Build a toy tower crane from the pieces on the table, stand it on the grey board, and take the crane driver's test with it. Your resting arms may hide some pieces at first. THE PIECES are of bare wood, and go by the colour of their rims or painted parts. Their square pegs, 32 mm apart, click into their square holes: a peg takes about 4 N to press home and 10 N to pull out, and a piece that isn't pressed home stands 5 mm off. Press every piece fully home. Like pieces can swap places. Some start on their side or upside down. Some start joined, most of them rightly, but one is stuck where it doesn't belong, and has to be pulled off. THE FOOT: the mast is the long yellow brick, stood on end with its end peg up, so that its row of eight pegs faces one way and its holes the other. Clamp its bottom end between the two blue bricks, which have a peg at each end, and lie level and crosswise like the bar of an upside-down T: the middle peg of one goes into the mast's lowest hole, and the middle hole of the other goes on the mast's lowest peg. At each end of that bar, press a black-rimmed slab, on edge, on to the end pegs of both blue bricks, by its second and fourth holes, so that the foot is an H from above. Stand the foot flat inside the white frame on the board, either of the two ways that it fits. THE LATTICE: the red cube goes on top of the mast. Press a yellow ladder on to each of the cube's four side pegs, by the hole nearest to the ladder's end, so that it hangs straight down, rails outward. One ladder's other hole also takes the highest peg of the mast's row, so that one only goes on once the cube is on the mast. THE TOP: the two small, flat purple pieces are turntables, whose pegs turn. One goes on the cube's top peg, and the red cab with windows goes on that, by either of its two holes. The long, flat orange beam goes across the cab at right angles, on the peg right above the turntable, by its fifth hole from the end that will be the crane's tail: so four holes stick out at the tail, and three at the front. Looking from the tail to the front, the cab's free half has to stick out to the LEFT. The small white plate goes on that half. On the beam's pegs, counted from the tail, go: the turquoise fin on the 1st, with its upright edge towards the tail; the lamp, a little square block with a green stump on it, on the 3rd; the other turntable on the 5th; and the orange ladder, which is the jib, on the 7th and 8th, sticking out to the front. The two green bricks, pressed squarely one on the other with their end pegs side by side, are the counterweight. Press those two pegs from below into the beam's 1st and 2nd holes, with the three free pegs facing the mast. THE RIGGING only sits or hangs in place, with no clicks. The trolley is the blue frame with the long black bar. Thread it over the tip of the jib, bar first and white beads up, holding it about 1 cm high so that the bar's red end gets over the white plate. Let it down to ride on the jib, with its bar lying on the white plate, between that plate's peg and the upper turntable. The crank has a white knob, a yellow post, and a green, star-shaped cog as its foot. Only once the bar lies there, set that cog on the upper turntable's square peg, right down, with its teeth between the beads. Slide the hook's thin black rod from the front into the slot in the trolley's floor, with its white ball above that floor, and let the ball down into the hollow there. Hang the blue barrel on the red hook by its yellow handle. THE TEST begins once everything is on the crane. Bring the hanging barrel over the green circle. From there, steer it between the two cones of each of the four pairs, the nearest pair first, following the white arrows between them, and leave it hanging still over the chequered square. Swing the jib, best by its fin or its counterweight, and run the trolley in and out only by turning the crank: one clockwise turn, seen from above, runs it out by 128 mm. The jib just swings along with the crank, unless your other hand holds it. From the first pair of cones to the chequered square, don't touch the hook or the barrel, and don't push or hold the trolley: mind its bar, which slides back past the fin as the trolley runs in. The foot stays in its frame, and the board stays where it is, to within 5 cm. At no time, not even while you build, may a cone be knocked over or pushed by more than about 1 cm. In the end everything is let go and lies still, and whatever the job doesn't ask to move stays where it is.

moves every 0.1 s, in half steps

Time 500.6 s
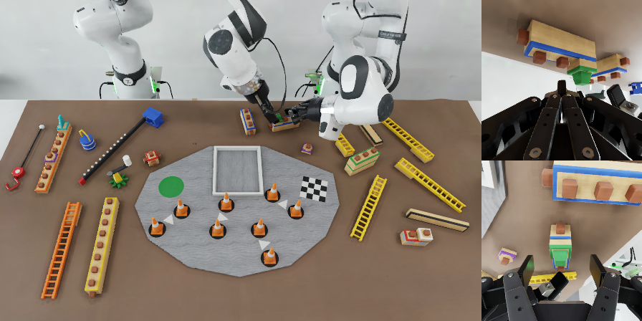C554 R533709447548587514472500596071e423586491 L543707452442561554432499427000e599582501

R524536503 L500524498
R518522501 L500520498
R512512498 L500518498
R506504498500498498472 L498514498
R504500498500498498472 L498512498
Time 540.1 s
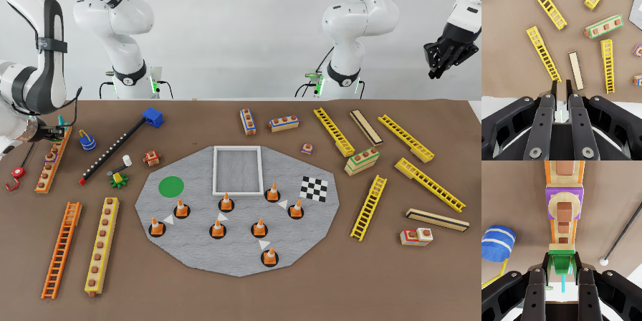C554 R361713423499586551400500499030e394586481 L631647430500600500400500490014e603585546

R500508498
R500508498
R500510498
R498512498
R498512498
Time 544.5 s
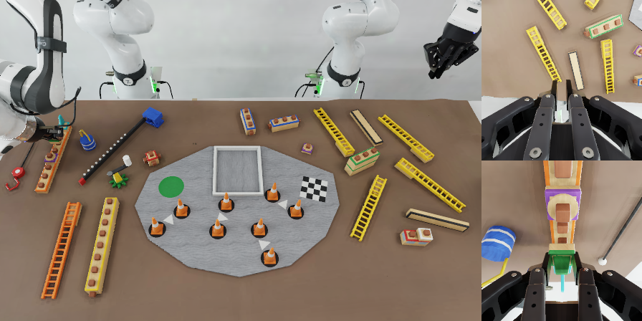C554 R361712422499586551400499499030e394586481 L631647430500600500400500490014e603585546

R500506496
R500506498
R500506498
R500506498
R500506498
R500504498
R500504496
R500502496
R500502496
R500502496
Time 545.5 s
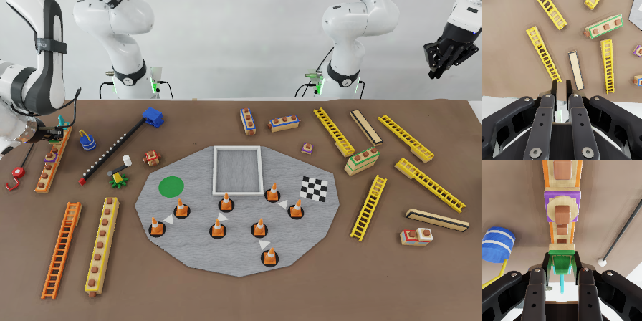C554 R360713422499586551400499499030e394586480 L631647430500600500400500490014e603585546

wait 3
R502502498
R502504498
R502504498
R502506498
R502506498
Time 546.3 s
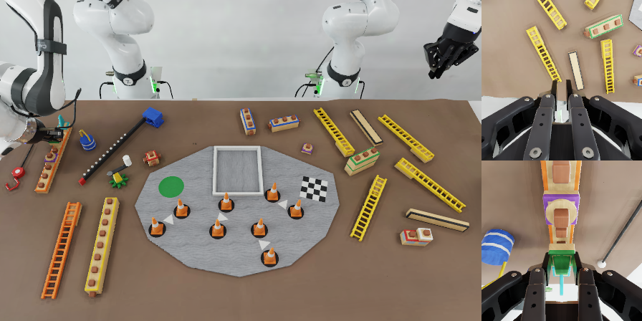C554 R360714421499586551400499499030e394586480 L631647430500600500400500490014e603585546

R502508498
R502508500
R502510500
R504512500
R504512500
R504514500
R504514500
R504514500
R504514500
R504514500
R504514500
R504514500
R504514500
R504514500
R504514500
R504514500
R504508500
R504500500
R504494502
R504488502
R504486502
R504486502
R504488502
R504492504
R506494504
R504494504
R504494504
R504494504
R504494504
R504494504
R504494504
R504494504
R502494504
R502494504
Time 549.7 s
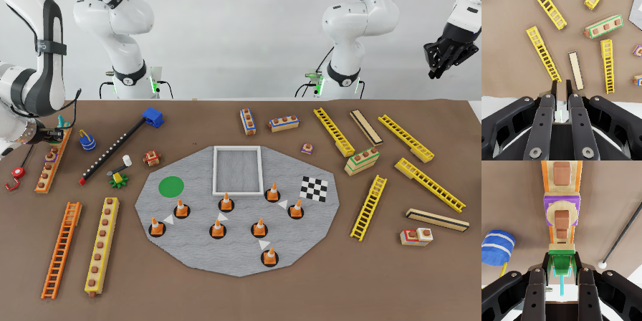C554 R360714421499586551400500499030e394586480 L631647430500600500400500490014e603585546

R502494502
R502496502
R502496500
R502496500
hold
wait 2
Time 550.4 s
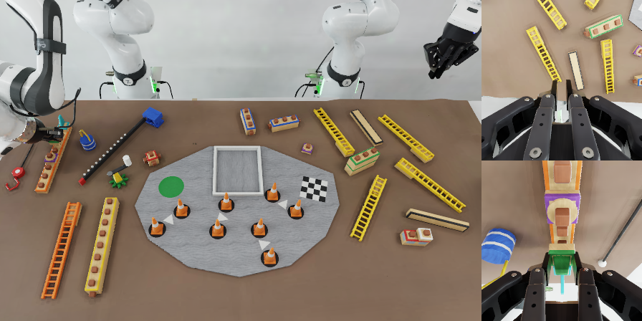C554 R360713421499586551400500499030e394586480 L631647430500600500400500490014e603585546

R500498506
R500498510
R500500508
R500502506
R500504506
R500504506
R500504506
R500504506
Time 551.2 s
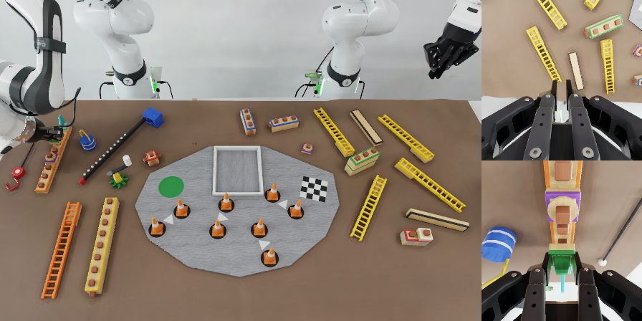C554 R361712421499586551400500499030e394586481 L631647430500600500400500490014e603585546

R500504506
R498504504
hold
hold
hold
hold
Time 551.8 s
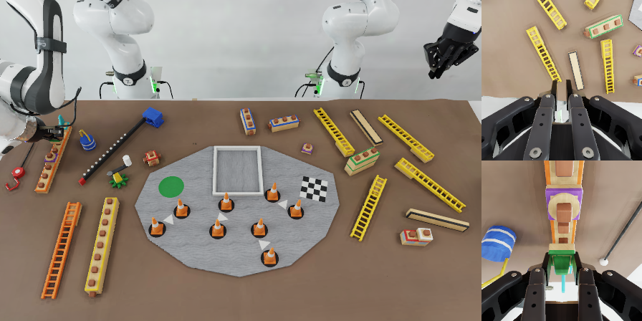C554 R361713422500586551400500499030e394586481 L631647430500600500400500490014e603585546

hold
hold
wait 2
R498502500
R498504500
R498504500
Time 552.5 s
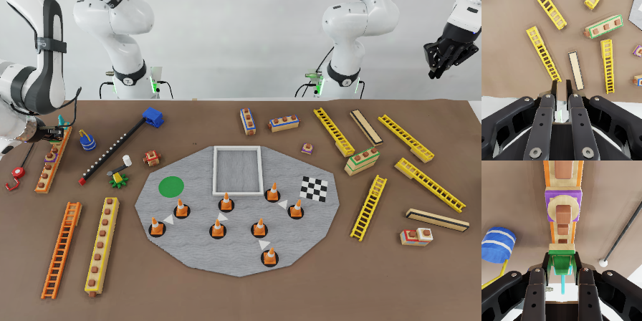C554 R361713422500586551400500499030e394586481 L631647430500600500400500490014e603585546

R498506500
R498506500
R498508500
R498510500
R498512498
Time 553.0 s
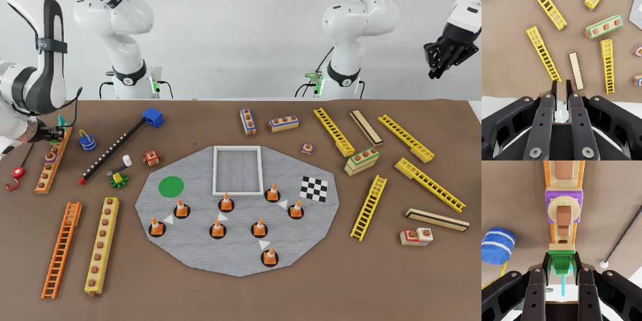C554 R361714422500586550400500499030e394586481 L631647430500600500400500490014e603585546

R498512498
R498512498
R498514498
R498514498
R498514498
R498514498
R498514498
R498514498
R498514498
R498514498
R498514498
R498514498
R498514498
R498506498
R498500498
R498494498
R498488500
R498486500
R498484500
R498488500
R498490500
R498492500
R498492500
R498492500
R498492500
R498492500
R498492500
R498492500
R498492500
R498492500
R498494500
R498496500
hold
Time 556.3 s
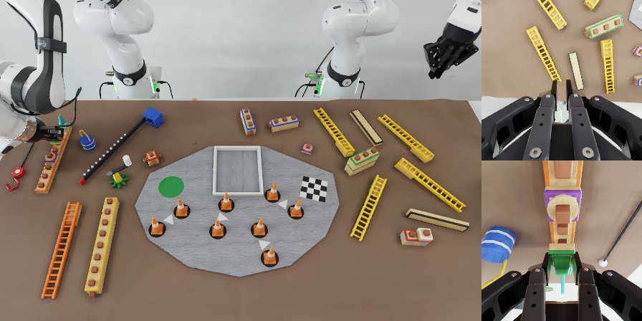C554 R361713422499586551400500499030e394586481 L631647430500600500400500490014e603585546

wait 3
R506498500
R514496499500500498490
R512498498
R510502498
R510502498
R508504498
R508504498
R508504498
R508504498
R508504498
R508504498
R508502498
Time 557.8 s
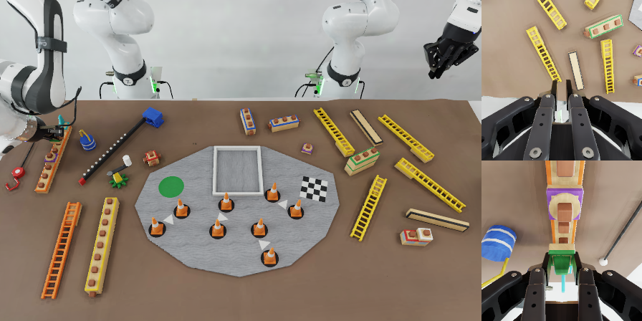C554 R361713422499586551400500499030e394586481 L631647430500600500400500490014e603585546

R508502498
R506502498
R504502500
R504502500
R504502500
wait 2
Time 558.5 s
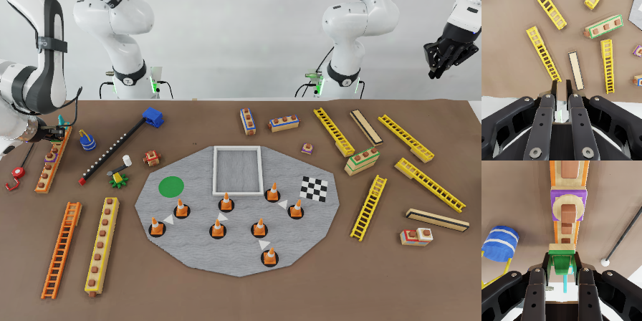C554 R362713422500586551400500499030e394586481 L631647430500600500400500490014e603585546

hold
R500504500
R500506500
R500506500
R498506498
R498508498
R498510496
R498512496
R496514496
R496516494
R496516494
R496518494
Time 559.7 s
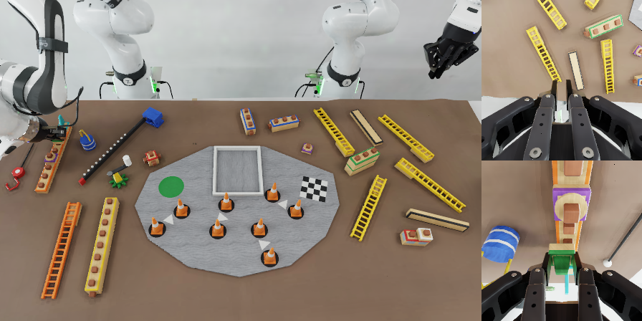C554 R362713423500586551400501499030e394586481 L631647430500600500400500490014e603585546

R496518494
R496516494
R496514494
R496514494
R496514494
R496514494
R496514494
R496514494
R496514494
R496514494
R496514494
R496508494
R496500494
R496494494
R496488494
R496486494
R496486494
R496488494
R496490494
R496492494
R496494496
R496494496
R496494496
R496494496
R496494496
R496494498
R498496498
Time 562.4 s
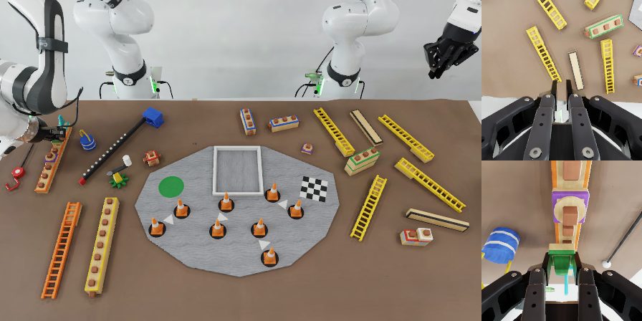C554 R362713422500586550400501499030e394586481 L631647430500600500400500490014e603585546

R498496500
hold
R498498504
R498498504
R498498504
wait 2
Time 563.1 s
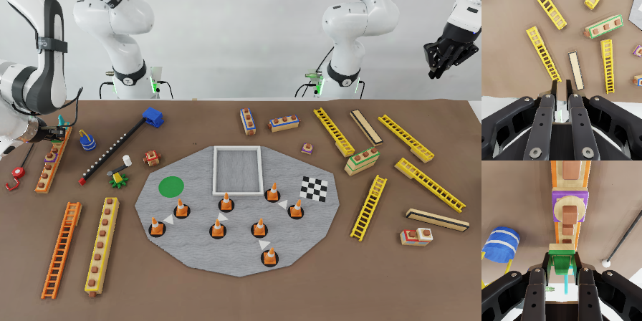C554 R362713422500586551400501499030e394586481 L631647430500600500400500490014e603585546

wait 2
R494498498
R488496494
R490498494
R492502496
R496504500
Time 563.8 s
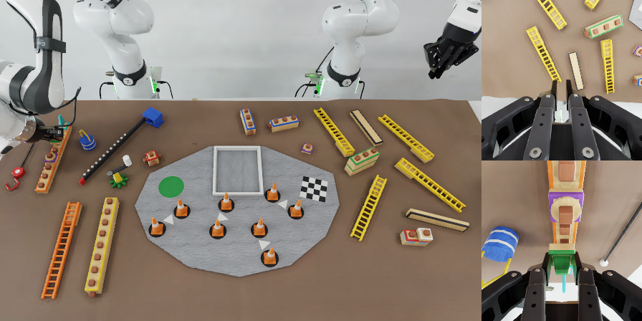C554 R361712421500586551400501499030e394586481 L631647430500600500400500490014e603585546

R498506500
R498504500
R498504500
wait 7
R498502498500498502490
R496502496
R496504496
R496506496
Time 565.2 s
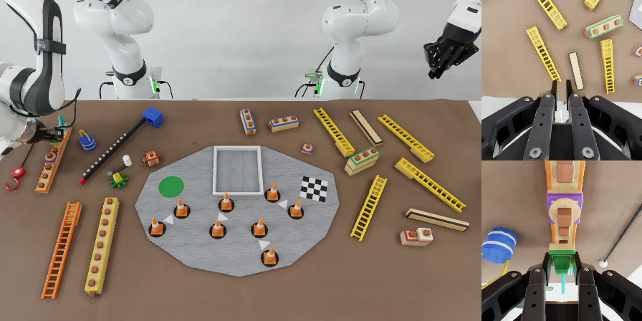C554 R361713421500586551400500499030e394586480 L631647430500600500400500490014e603585546

R498506496
R498506496
R498508498
R500510498
R500510498
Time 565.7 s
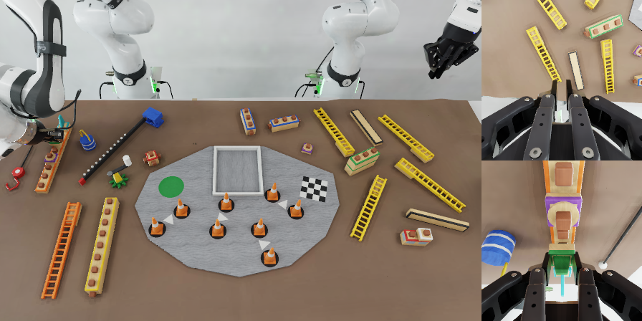C554 R361714421499586551400500498030e394587479 L631647430500600500400500490014e603585546

R500510498
R500512498
R500514498
R500514498
R500514498
R500514498
R500514498
R500514500
R500514500
R500514500
R500514500
R500514500
R500514500
R502506500
R502500500
R502494502
R502488502
R502486502
R502484502
R504488502
R504490504
R504492504
R504494504
R504494504
R504494504
R504494504
R504494504
R504494504
R504494504
R504494504
R504494504
R504494504
R504494504
R504494506
R504496506
R502498506
R502500504
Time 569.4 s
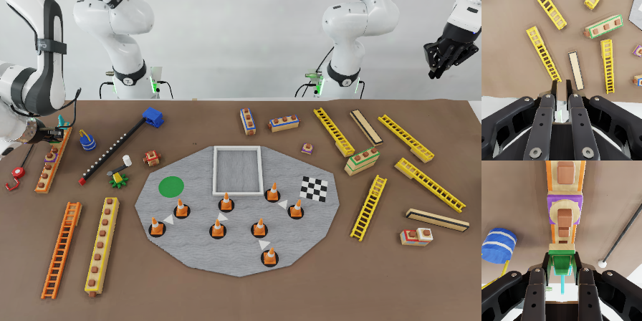C554 R361713421499586551400500498030e394586480 L631647430500600500400500490014e603585546

hold
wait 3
R504498500
R508496504
R506498502
R504500502
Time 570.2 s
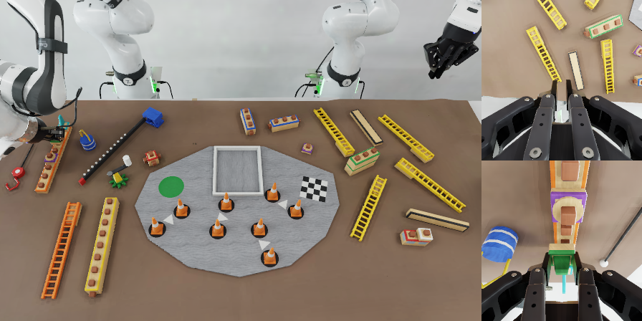C554 R362713421499586551400500498030e394586480 L631647430500600500400500490014e603585546

hold
hold
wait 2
R500502498
hold
R500504498
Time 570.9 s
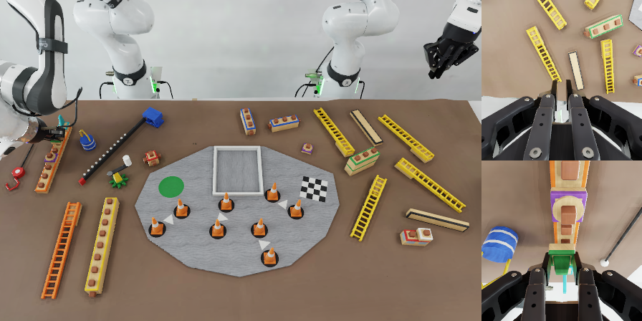C554 R362713422499586551400500498030e394586480 L631647430500600500400500490014e603585546

R500506496
R500506496
R500508496
R500512496
R500514496
R500516494
R498516494
R498516492
R498516492
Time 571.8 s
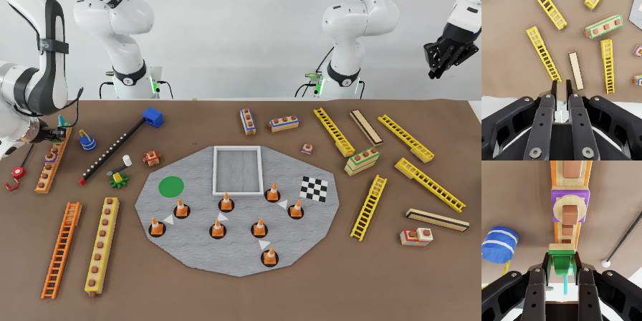C554 R362714422499586552400500498030e394586480 L631647430500600500400500490014e603585546

R498516492
R498514492
R498514492
R498514492
R498514492
R498514492
R498514492
R498514492
R498514492
R498514492
R498506492
R498500492
R498494492
R498488494
R498486494
R498484494
R498488494
R498490494
R498492494
R498494494
R500492496
R500492496
R500492496
R500492496
R500492496
R500494496
R500494498
R500496500
R500496502
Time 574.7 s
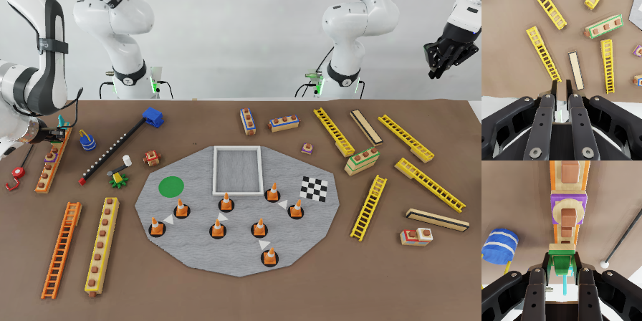C554 R362713421499586551400500498030e394586480 L631647430500600500400500490014e603585546

R500496502
R502496504
R502498504
R502498502
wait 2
R492496504500502500490
R486494507
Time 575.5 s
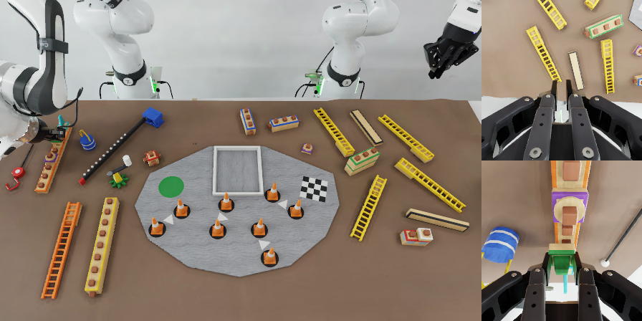C554 R362713422499586551400500498030e394586481 L631647430500600500400500490014e603585546

R486498505
R488500504
R490502504
R492504504
R492504504
R492504504
R492504504
R492504504
R492504502
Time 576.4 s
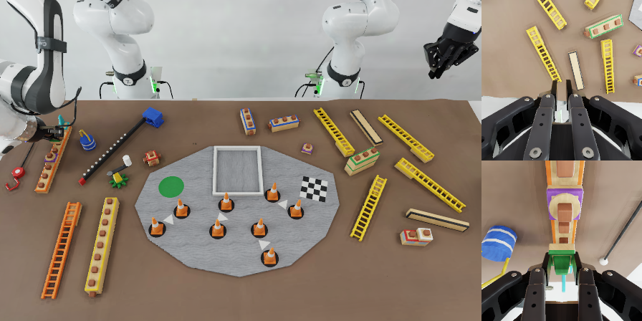C554 R361712422499586551400500499030e394586481 L631647430500600500400500490014e603585546

R494504502
R496504502
R498504500
hold
hold
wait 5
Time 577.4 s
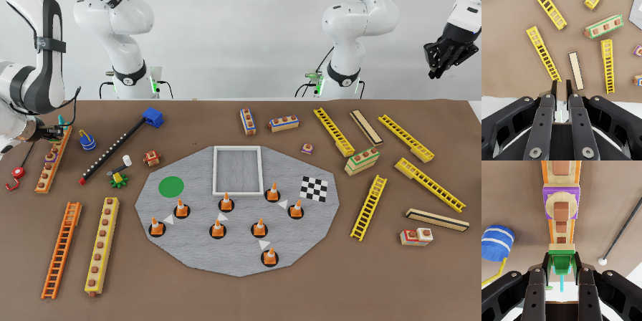C554 R360713422499586551400500499030e394586481 L631647430500600500400500490014e603585546

R500504498
R500504498
R500506496
R498506496
R498508496
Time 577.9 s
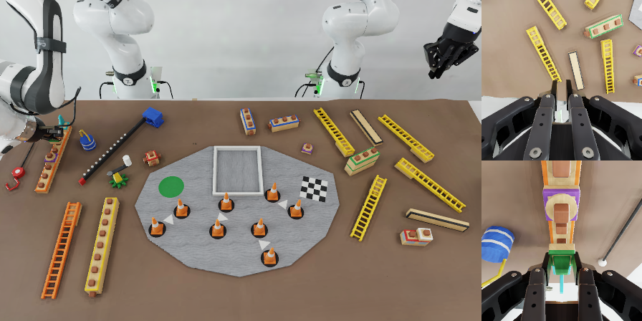C554 R360713422499586551400500499030e394586481 L631647430500600500400500490014e603585546

R500508498
R500510498
R500510498
R500510498
R500510498
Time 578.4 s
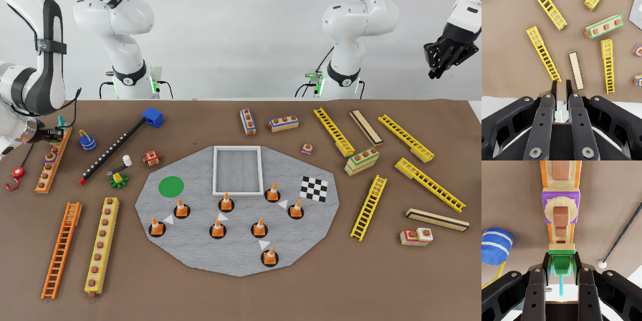C554 R360714422499586551400500499030e394586480 L631647430500600500400500490014e603585546

R500512498
R500514498
R500514498
R500514498
R500514498
R500514498
R500514498
R500514498
R500514498
R500514498
R500514498
R500514498
R500506500
R502498500
R502494500
R502488500
R502486500
R502484500
R502488500
R502490500
R502492502
R502492502
R502492502
R502492502
R502492502
R502492502
R502492502
R502492502
R502492502
R502494500
R502494498
R502494498
R502496498
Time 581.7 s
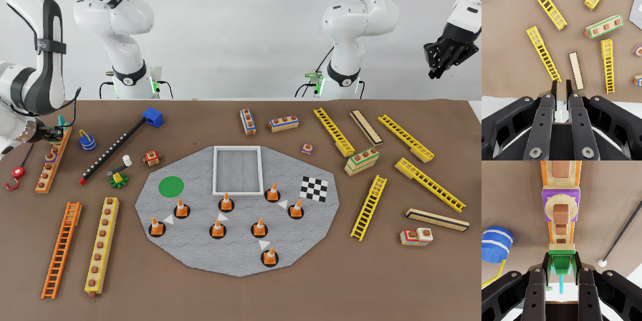C554 R360713422499586551400500499030e394586480 L631647430500600500400500490014e603585546

hold
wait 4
R508498496
R516496493
R514498495
R508500494
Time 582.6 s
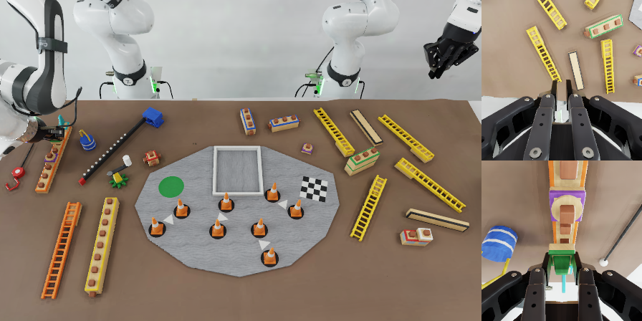C554 R361713422499586551400500498030e394586481 L631647430500600500400500490014e603585546

R504502496
R502502498
R502502498
R502502498
R502502498
R502502498
R502502498
R502502498
R502502498
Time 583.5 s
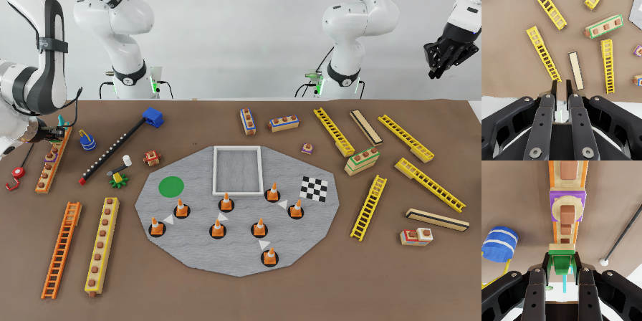C554 R362713422499586551400499499030e394586481 L631647430500600500400500490014e603585546

R502502498
R502502498
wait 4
R500502498
R498504496
R498506496
R498506496
R498508496
R498510496
R498514496
R498516496
R498518496
R498520496
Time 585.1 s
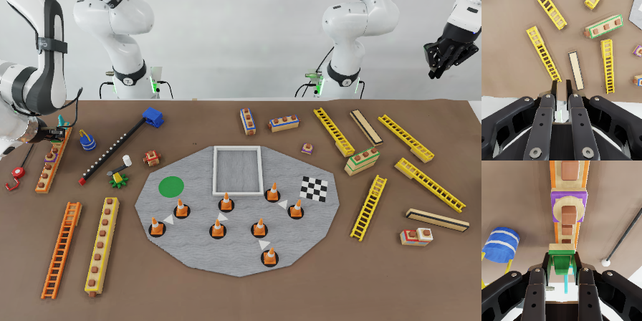C554 R362713422500586551400500500030e394586481 L631647430500600500400500490014e603585546

R498520496
R498520496
R498518496
R498516496
R498516496
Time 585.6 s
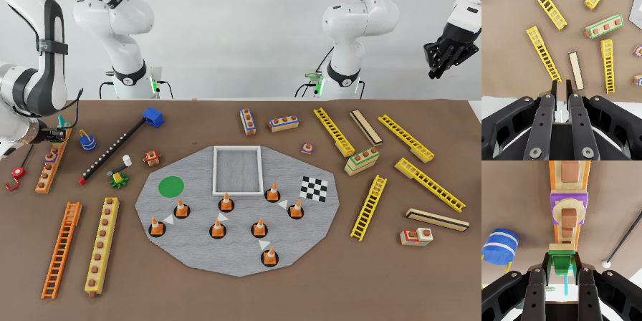C554 R362714421500586551400500500030e394586480 L631647430500600500400500490014e603585546

R498514496
R498514496
R498514496
R498514496
R498514496
R498514496
R498514496
R498506496
R498500496
R498494498
R500488498
R500486498
R500486498
R500488498
R500490500
R500492500
R500494500
R500496502
R500496502
R500496502
R500496502
R500496502
R500496502
R500496504
R498496504
R498496504
R500496502
R500496502
R500496502
R500496502
R500496502
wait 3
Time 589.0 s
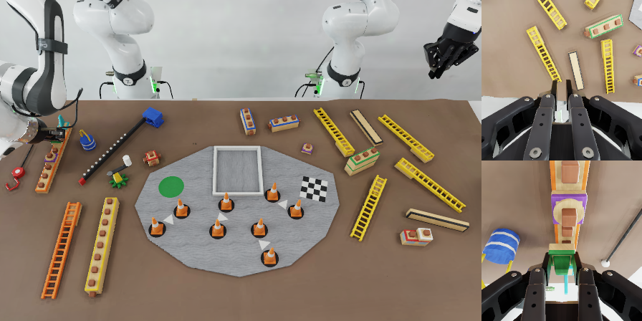C554 R362713421500586551400500500030e394586480 L631647430500600500400500490014e603585546

hold
R496498508
R495496516
R495498514
R496502512
R496504510
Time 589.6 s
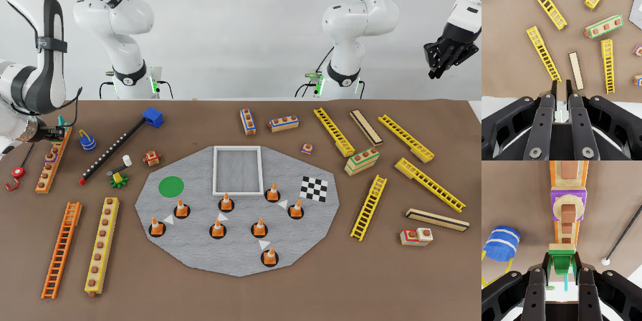C554 R362712422500586551400500500030e394586481 L631647430500600500400500490014e603585546

R496506510
R496506510
R496504510
R496504508
R496504508
R496504506
R496504504
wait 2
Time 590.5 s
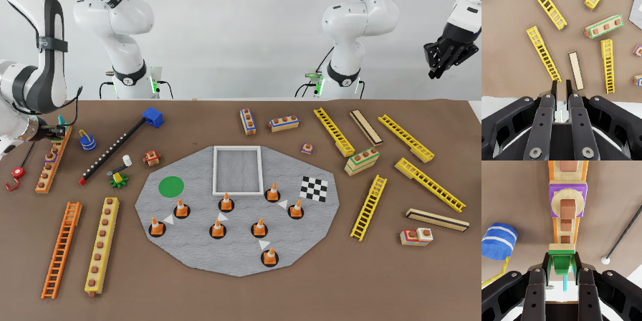C554 R362713423499586552400500499030e394586481 L631647430500600500400500490014e603585546

hold
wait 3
R498502498
R498504498
R498506498
R498506498
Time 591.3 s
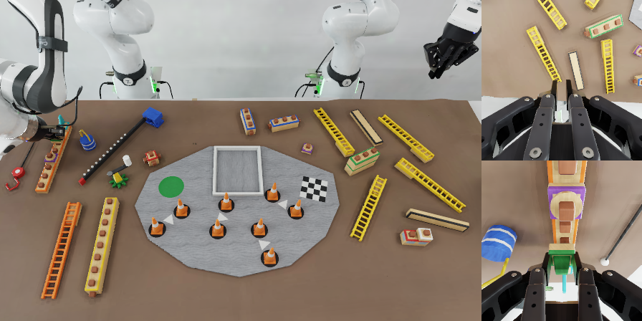C554 R361713423499586551400500499030e394586482 L631647430500600500400500490014e603585546

R500508498
R500510498
R500512498
R500514498
R500514498
